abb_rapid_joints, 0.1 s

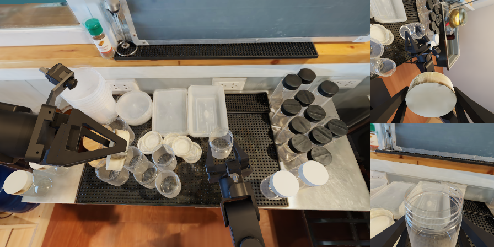R joints -19 19 11 -82 -17 3 9, 590 -236 121, 98 19 -2, 19 -98 9, 57. L joints 68 -17 -48 88 113 46 -61, 506 -45 317, 5 -85 -53, -17 -53 83, 60. Camera 416 -168 576, 45 5 -89, 3 -100 -4
T_ROB_R: MoveAbsJ [-18.9,18.9,11.3,-82.0,-16.9,3.3,8.7], vmax, fine, tool0;
T_ROB_R: g_MoveTo 56.7;
T_ROB_L: MoveAbsJ [67.8,-16.7,-47.8,88.0,113.5,46.1,-60.8], vmax, fine, tool0;
T_ROB_L: g_MoveTo 60.3;

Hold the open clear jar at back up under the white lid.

T_ROB_R: MoveAbsJ [-16.6,17.1,13.1,-88.6,-6.9,-4.5,10.7], vmax, fine, tool0;
T_ROB_R: g_MoveTo 41.7;
T_ROB_L: MoveAbsJ [67.3,-16.8,-47.8,88.0,113.4,46.1,-61.0], vmax, fine, tool0;
T_ROB_L: g_MoveTo 45.6;
